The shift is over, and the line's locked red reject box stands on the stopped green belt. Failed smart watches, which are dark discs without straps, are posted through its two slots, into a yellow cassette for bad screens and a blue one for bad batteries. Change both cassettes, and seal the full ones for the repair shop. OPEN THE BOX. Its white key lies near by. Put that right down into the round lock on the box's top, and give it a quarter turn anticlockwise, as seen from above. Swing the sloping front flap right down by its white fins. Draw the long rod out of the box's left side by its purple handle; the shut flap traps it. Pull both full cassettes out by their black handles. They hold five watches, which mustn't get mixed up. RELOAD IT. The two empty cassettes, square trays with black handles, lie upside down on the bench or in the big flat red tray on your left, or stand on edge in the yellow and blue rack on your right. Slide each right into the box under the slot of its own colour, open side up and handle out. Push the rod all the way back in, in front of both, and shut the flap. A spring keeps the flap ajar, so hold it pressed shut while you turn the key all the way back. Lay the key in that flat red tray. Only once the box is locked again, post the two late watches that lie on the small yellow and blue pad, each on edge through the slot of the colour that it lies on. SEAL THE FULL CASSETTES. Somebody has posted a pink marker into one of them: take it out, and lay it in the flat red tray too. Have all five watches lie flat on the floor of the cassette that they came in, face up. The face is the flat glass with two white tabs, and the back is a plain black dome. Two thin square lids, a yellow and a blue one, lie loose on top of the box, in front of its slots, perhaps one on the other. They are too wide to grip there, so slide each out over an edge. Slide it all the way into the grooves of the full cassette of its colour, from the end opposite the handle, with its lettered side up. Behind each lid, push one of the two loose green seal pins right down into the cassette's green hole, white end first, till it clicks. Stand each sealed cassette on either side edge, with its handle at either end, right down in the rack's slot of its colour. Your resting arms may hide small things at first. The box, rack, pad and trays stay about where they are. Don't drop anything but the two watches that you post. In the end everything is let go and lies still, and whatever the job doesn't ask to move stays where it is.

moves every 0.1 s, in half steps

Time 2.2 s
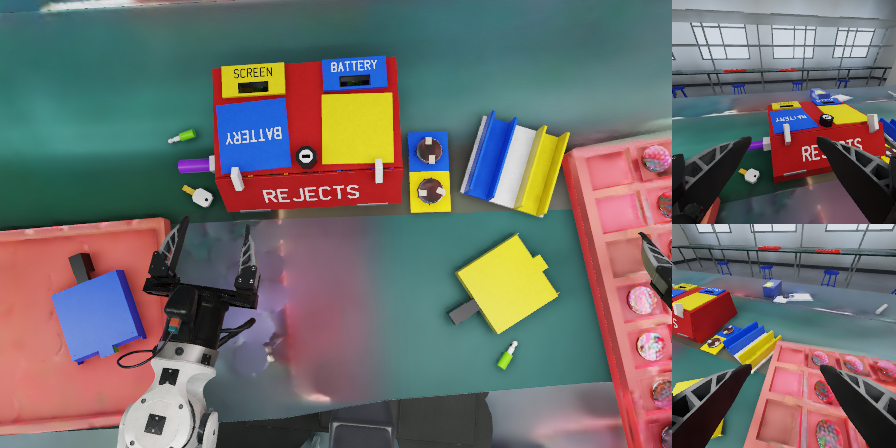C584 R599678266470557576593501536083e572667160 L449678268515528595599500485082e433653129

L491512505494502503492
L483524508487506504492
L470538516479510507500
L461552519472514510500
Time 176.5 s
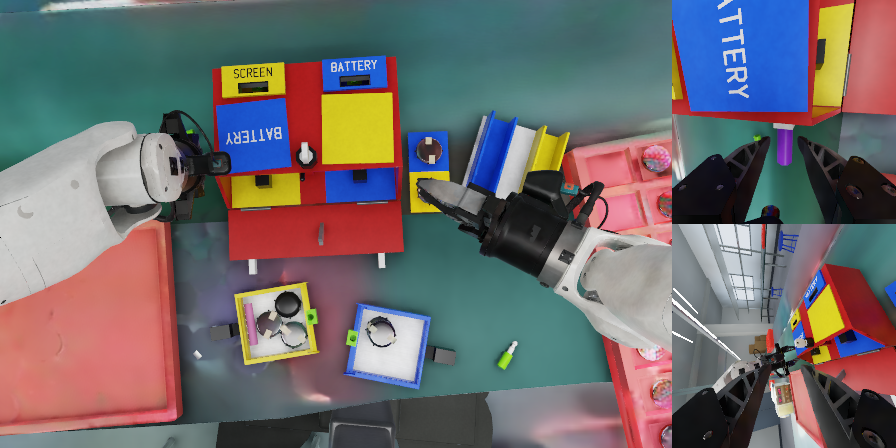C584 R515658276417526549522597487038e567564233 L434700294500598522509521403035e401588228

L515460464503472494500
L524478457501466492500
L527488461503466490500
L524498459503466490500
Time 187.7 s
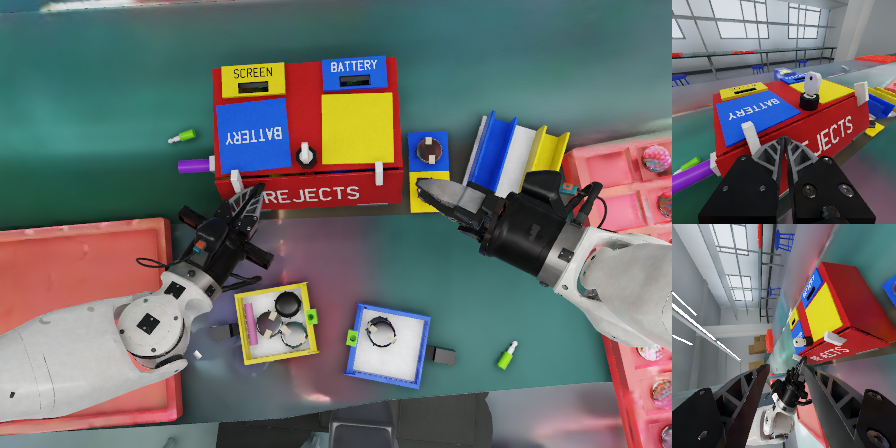C584 R515659276417528548522596482043e566564233 L461694284546541579586500450000e388605216

R480508511478500499505
R476508515474500499500
R478506511478500499500e463490503
R478504511478500499500e461490503
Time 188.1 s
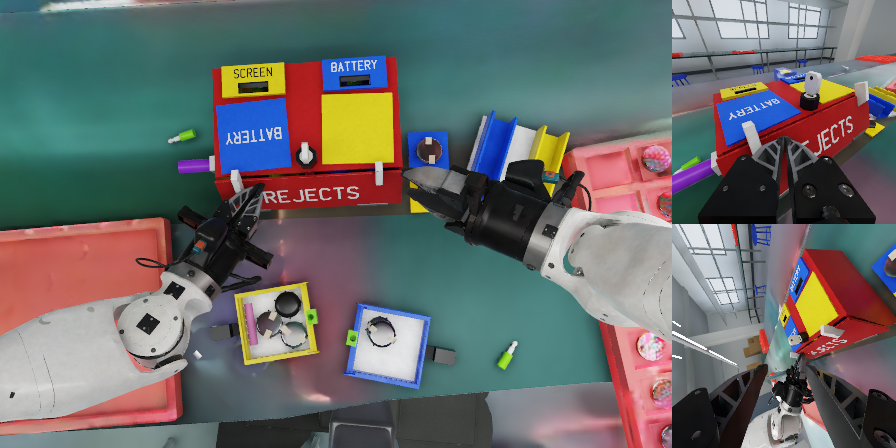C584 R511661278417537543522591465045e561562233 L461694284546541579587500450000e388605216

R478510513474502499500
R480506513478500497500
R478506511478500497500
R478508515474504499500
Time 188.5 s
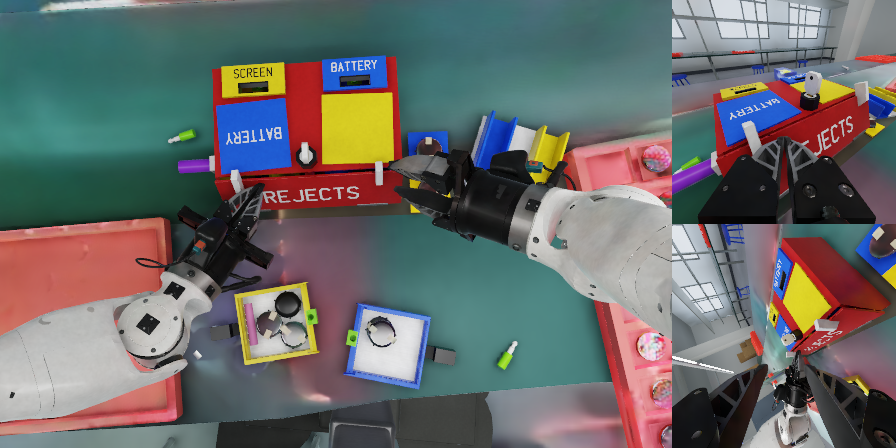C584 R507663281419545537522582448045e555560233 L461694284546541579587500450000e388605216

R478506511478502499500
R478506511480502497500
R478510513476504495500
R478508511478504497500
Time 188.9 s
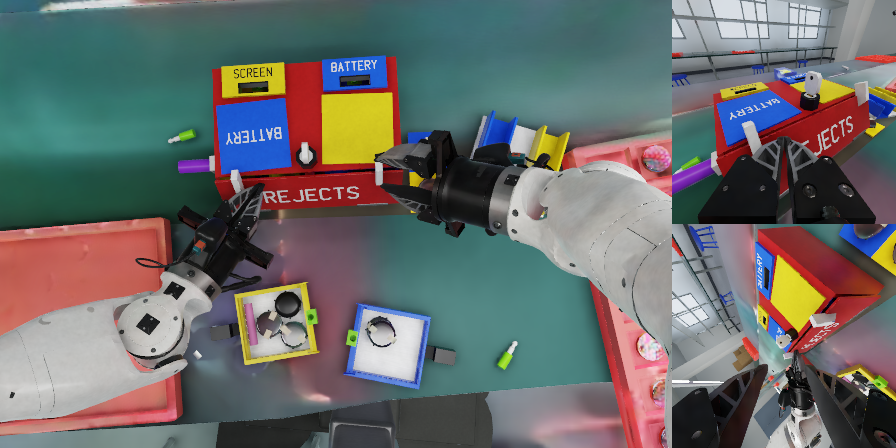C584 R503665283421553531522572434045e549560234 L461694284546541579587500450000e388605216

R478506511478504497500e498498500
R478510513475506495500e506500499
R476504513478504497500
R476504513480504497500
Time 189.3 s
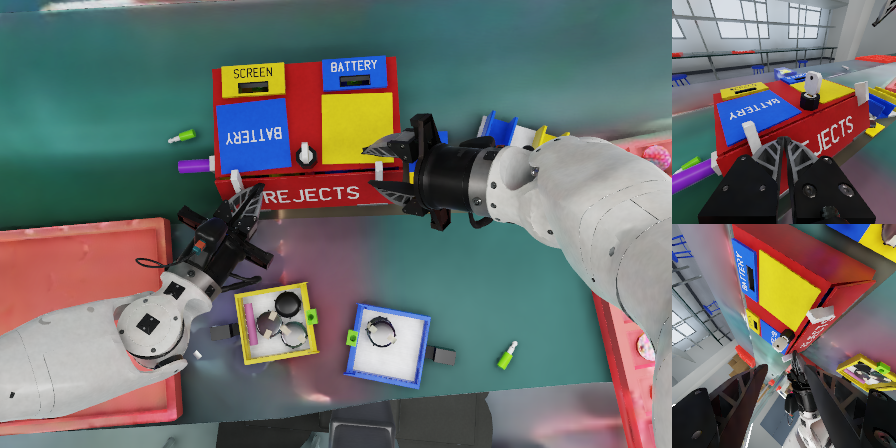C584 R499667285424560524521558422045e548560234 L461694284546541579587500450000e388605216

R476508513476506495500e514506504
R479510509478506495500e532508504
R476504513478508497500
R474508511476508495500
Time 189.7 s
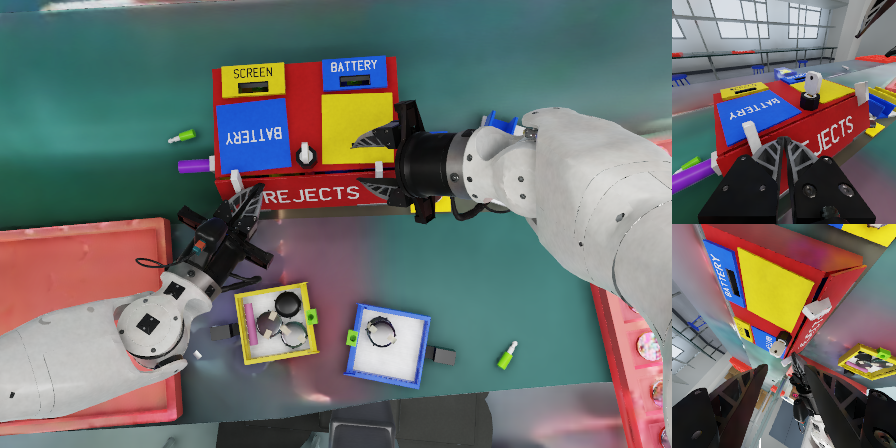C584 R495669287428567517518543411045e550561235 L461694284546541579587500450000e388605216

R476506513480506495500
R478508511480506495500e511514510
R481508509481506493500e509514509
R481504509484506496500
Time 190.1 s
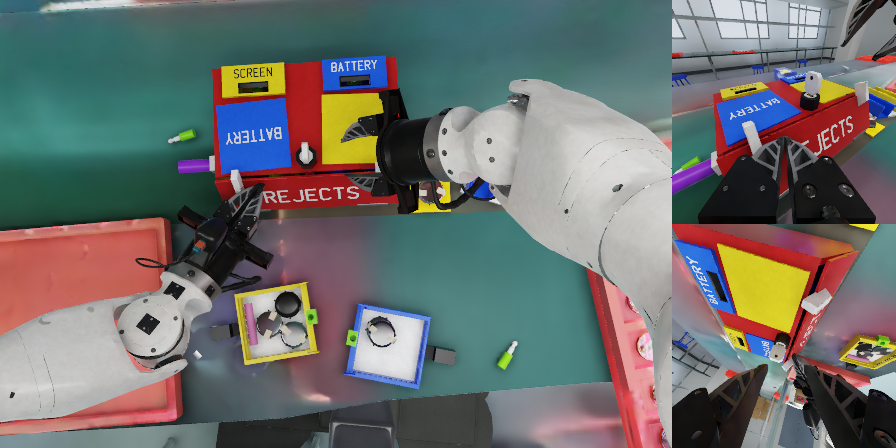C584 R491671289432572511515529405045e551564236 L461694284546541579587500450000e388605216

R483504510486506496500
R485506506486506496500
R487506506488504496500
R487506506489504494500
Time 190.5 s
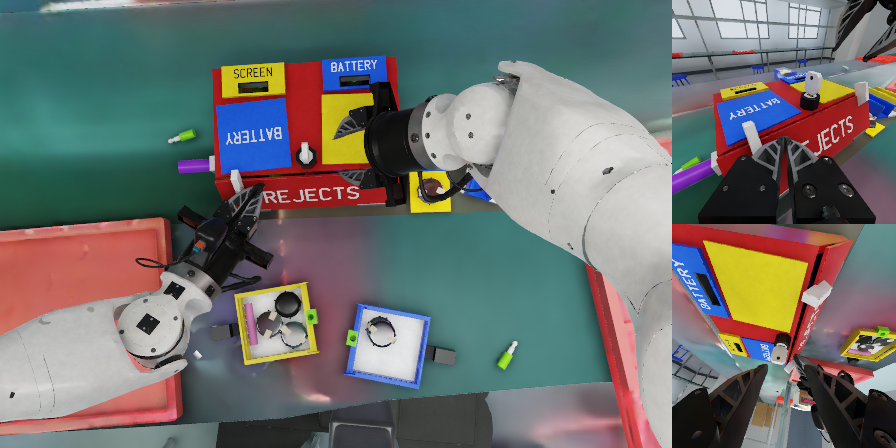C584 R489672291434575507512519403045e550566238 L461694284546541579587500450000e388605216

R487506506491504495500
R487504504492504497500
R492504503490504497500
R492502503492502499500
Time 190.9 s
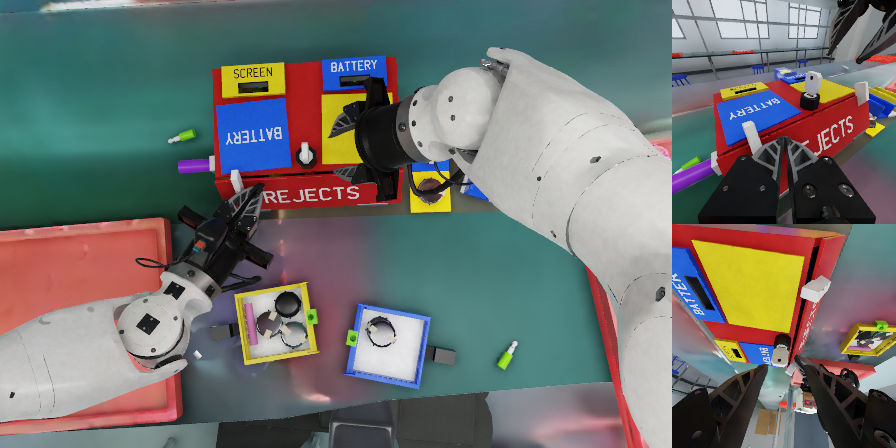C584 R487673292437577504509513401045e548568238 L461694284546541579587500450000e388605216

R491502505494502499500
R492506503492504497500
R490504503493504495500
R490504503493502495500
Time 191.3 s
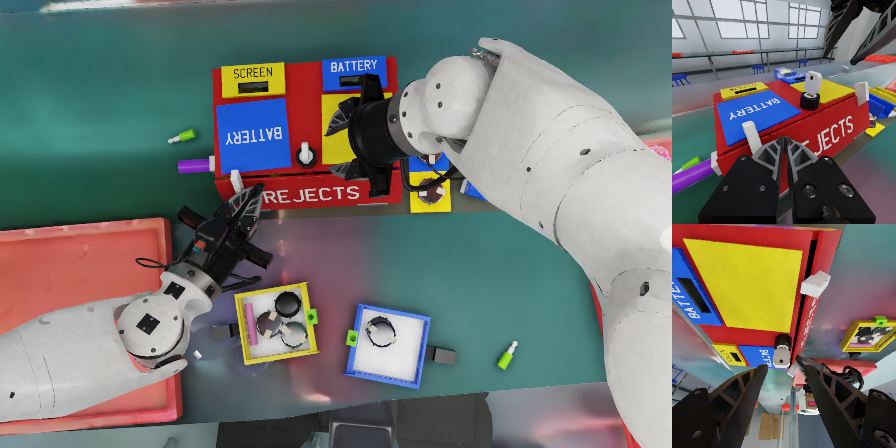C584 R486674293439579501507507401045e547569239 L461694284546541579587500450000e388605216

R489504505492502497500
R491504505494502497500
R492504503494504497500
R492504503492504497500
